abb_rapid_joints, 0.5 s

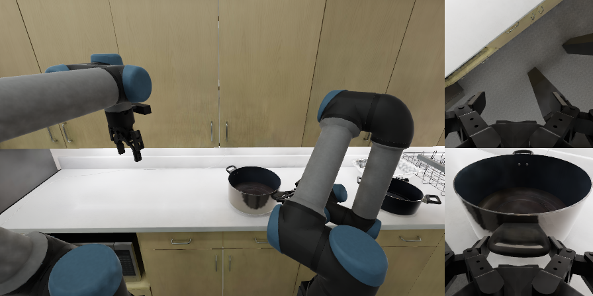R joints -225 -42 134 -190 -32 -80, 539 -343 129, 65 55 -53, 64 -77 -1, 74. L joints -203 -117 115 -90 -91 17, 331 290 496, 2 -2 -100, -64 -76 0, 85. Camera -300 39 800, 91 -8 -41, -8 -100 0
T_ROB_R: MoveAbsJ [-224.8,-41.9,133.9,-189.8,-32.3,-80.1], vmax, fine, tool0;
T_ROB_R: g_MoveTo 74.4;
T_ROB_L: MoveAbsJ [-203.0,-117.0,115.3,-89.7,-90.6,17.0], vmax, fine, tool0;
T_ROB_L: g_MoveTo 85.0;

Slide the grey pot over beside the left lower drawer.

T_ROB_R: MoveAbsJ [-224.9,-46.4,129.0,-163.0,-30.6,-100.8], vmax, fine, tool0;
T_ROB_R: g_MoveTo 34.5;
